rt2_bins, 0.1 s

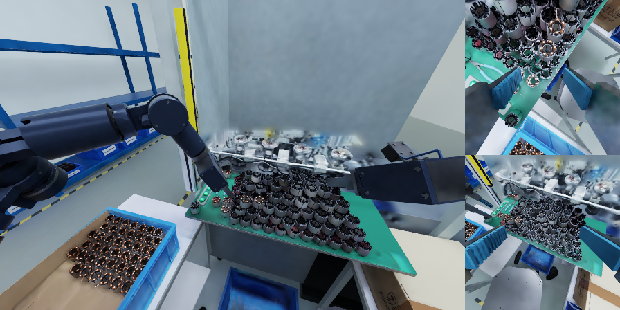R 387 -247 536, 75 11 -65, 14 -99 0, 92. L 539 12 378, 13 -44 -89, -95 -32 2, 53. Base. Camera 143 0 739, 86 -1 -51, -1 -100 0

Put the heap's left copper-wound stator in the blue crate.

0 128 128 128 128 128 128 1 129 118 126 127 127 128 111 128 128 128
